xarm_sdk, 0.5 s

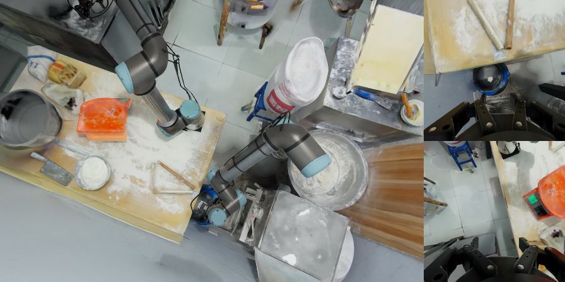R -326 -801 439, 0 0 -100, 92 -39 0, 88. L 528 -38 106, 3 -9 -100, -95 32 -6, 57. Camera 350 -71 1379, -16 -3 -99, -20 98 0
right.set_servo_cartesian([-325.7, -800.6, 439.1, -179.9, -0.2, 66.9])
right.set_gripper_position(849)
left.set_servo_cartesian([528.3, -38.2, 106.1, -176.7, -4.3, -109.0])
left.set_gripper_position(550)

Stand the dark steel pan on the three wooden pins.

right.set_servo_cartesian([-325.9, -800.5, 439.0, -179.9, -0.2, 66.9])
right.set_gripper_position(850)
left.set_servo_cartesian([521.7, 0.5, 107.4, -176.0, -4.5, -113.4])
left.set_gripper_position(551)
